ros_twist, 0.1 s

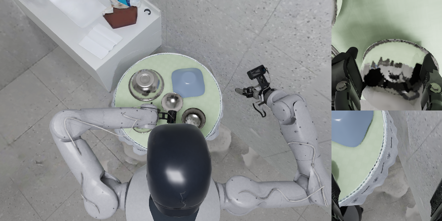R 483 -355 233, 70 36 -62, 45 -89 0, 120. L 369 89 43, 25 -4 -97, -96 9 -25, 75. Camera 43 14 1142, 32 1 -95, 0 -100 -1

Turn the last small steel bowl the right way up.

right_twist: {linear: {x: 0.000, y: 0.000, z: 0.000}, angular: {x: 0.00, y: 0.00, z: 0.00}}
right_gripper: {position: 0.120}
left_twist: {linear: {x: 0.014, y: 0.074, z: 0.004}, angular: {x: 0.09, y: -0.05, z: 0.18}}
left_gripper: {position: 0.074}
